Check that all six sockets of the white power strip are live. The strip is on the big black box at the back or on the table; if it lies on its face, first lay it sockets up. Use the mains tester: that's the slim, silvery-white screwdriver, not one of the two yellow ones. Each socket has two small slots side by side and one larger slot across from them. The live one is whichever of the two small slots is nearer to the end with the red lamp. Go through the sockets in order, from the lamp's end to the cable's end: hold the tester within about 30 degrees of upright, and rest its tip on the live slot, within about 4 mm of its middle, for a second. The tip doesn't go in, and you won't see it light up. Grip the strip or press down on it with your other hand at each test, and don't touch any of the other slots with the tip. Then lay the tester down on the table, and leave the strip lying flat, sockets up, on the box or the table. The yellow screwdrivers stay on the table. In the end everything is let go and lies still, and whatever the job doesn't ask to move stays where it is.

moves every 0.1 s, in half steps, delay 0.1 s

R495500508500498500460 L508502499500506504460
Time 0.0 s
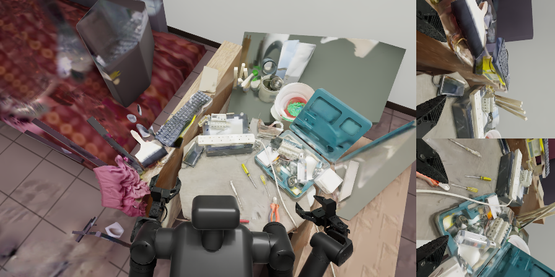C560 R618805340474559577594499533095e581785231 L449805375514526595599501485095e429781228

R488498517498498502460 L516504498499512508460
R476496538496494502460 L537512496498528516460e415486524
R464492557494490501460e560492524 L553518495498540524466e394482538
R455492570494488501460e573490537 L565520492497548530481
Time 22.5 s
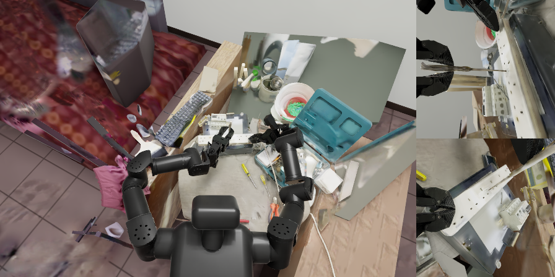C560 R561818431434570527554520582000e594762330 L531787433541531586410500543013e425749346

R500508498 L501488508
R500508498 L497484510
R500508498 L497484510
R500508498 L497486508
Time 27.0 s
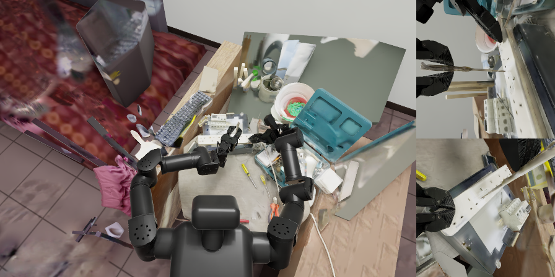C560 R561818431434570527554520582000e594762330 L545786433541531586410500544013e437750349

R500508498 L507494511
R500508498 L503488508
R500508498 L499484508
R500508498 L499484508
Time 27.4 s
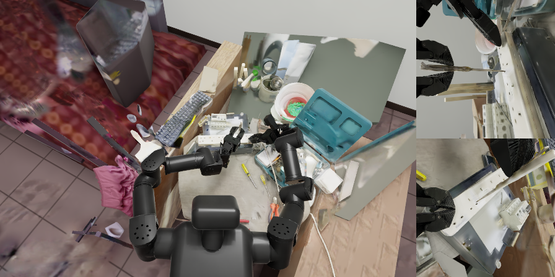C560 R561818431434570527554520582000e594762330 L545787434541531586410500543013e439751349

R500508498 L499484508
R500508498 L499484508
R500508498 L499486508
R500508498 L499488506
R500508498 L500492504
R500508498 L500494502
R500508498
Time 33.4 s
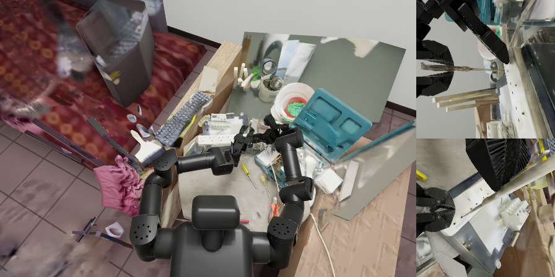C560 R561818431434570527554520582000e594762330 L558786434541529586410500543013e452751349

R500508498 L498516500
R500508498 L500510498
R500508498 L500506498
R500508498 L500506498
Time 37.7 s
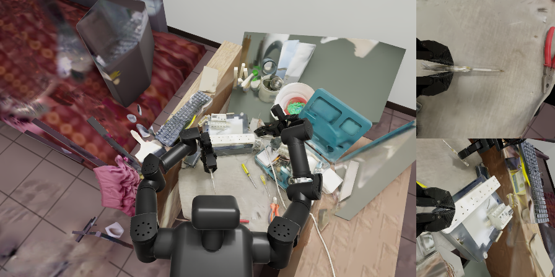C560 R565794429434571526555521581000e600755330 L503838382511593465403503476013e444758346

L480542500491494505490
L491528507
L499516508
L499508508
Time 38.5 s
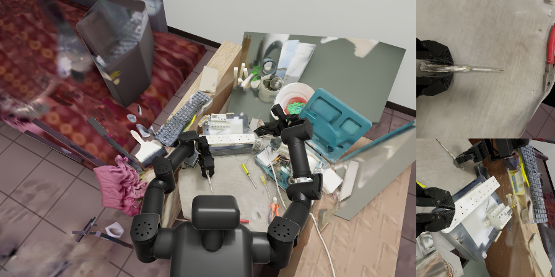C560 R565794429434570526555521581000e600754331 L501845381511592462403500474013e453759346

L495500506
L495500508
L495500506
L495500506
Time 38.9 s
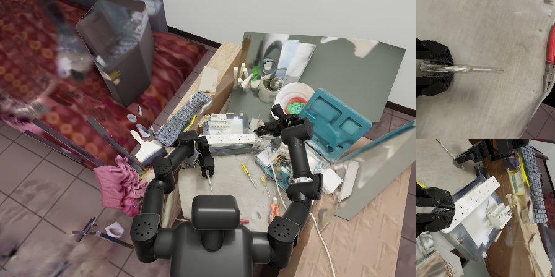C560 R565793429434570526555521581000e600754331 L501845381511592462403500474013e453759346

L495500506
L495500506
L495500506
L495500506
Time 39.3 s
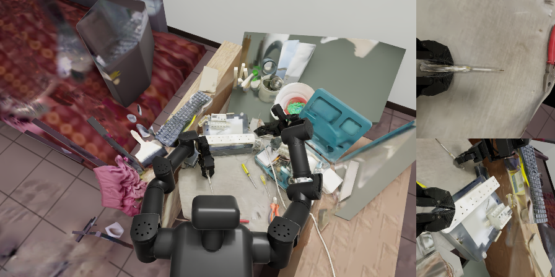C560 R565793429434570526555521581000e600754331 L501845381511592462403500474013e453759346

L495500506
L496500504
L496500504
L496500504
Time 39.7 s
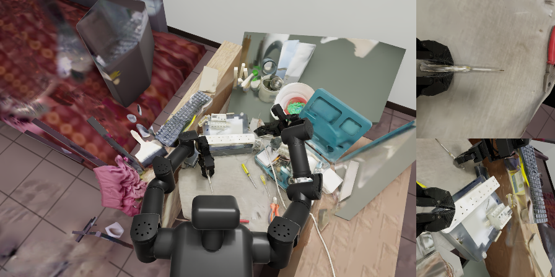C560 R565793429434570526555521581000e600754331 L501845381511592462404500474013e453759346

L496500504
L496500504502500500528
L496500504502500500528
L498500502500500500523
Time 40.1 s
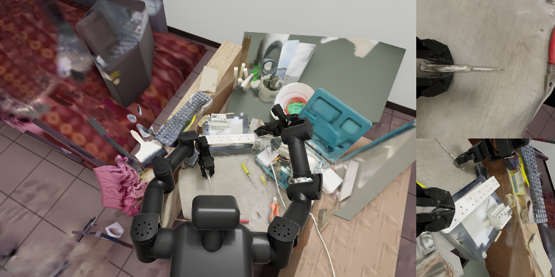C560 R565793429434570526555521581000e600754331 L500845382510592463404500473030e452759346

L502498500500500500510
L504496500
hold
hold
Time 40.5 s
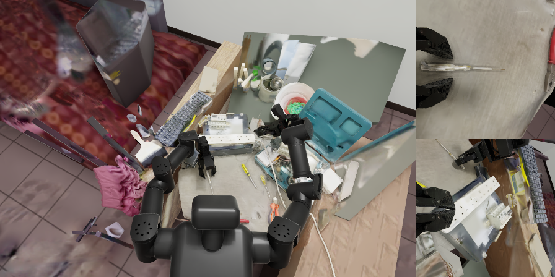C560 R565793429434570526555521581000e600754331 L500845382510592462404500474040e452759346

hold
L500496502
L500492502
L502470502
L502450502
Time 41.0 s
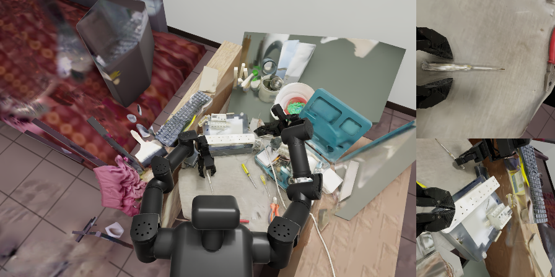C560 R565793429434570526555521581000e600754331 L500843382510592462404499473040e449758346

L499424510
L498408516
L500424518e476454516
L501448514e486458515
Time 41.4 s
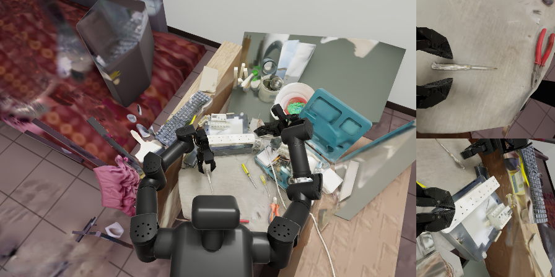C560 R565793429434570526555521581000e600754331 L501827384512592462404501473040e442754348

L491480507
L494494503
L498502498
hold
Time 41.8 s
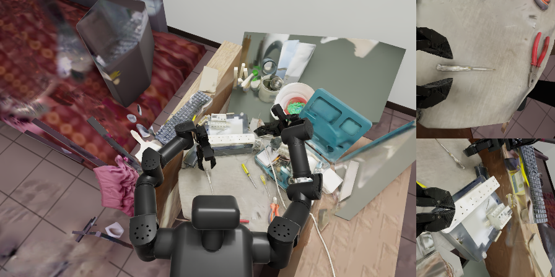C560 R565793429434570526555521581000e600754331 L500824385510592463404500473040e441750349

hold
R500500500500500500540
R500500500500500500540
R500500500500500500533
R500500500500500500515
R500500500500500500505
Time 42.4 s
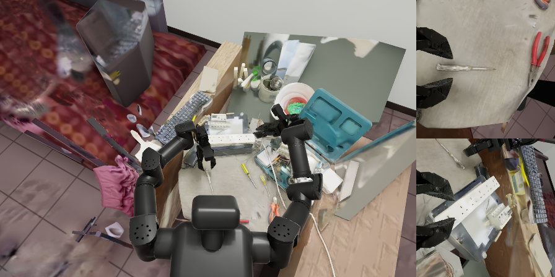C560 R565793429434570526555521581039e600754331 L500824385510592463404500473040e441750349

hold
hold
hold
hold
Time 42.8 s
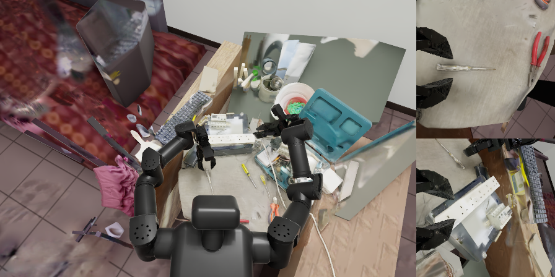C560 R565793429434570526555521581040e600754331 L500824385510592463404500473040e441750349

hold
hold
hold
hold
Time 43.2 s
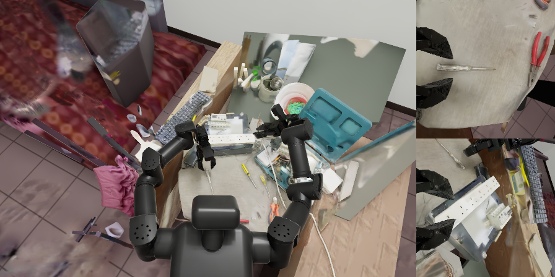C560 R565793429434570526555521581040e600754331 L500824385510592463404500473040e441750349

hold
hold
hold
hold
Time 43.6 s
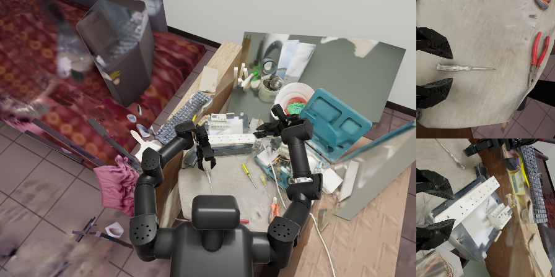C560 R565793429434570526555521581040e600754331 L500824385510592463404500473040e441750349

hold
hold
hold
hold
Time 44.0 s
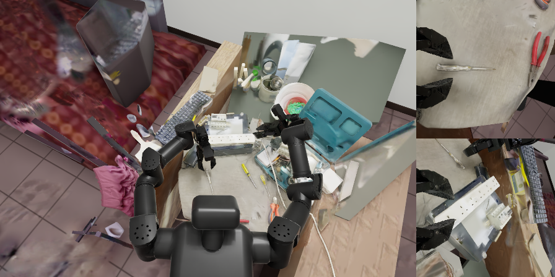C560 R565793429434570526555521581040e600754331 L500824385510592463404500473040e441750349

done
